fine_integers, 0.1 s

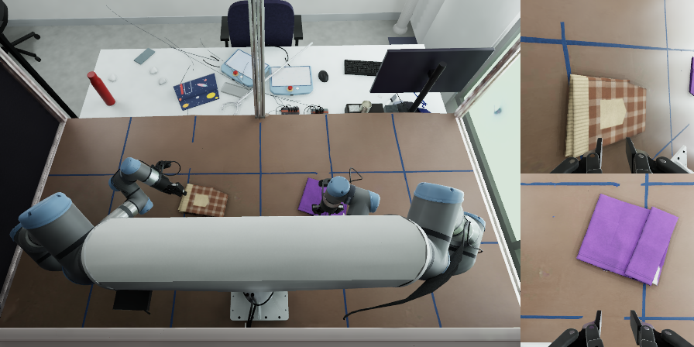R 297 -301 181, 0 0 -100, -1 -100 0, 43. L 437 387 116, -10 -57 -82, -13 -81 57, 35. Camera -163 -26 1544, 44 1 -90, -1 -100 -2
29729,-30091,18129,-31389,220,-50,4342,43701,38675,11581,25236,-2045,-716,3524

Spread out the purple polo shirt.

29715,-30070,18149,-31391,219,-58,4405,42092,35885,16341,28016,-1319,-479,4384
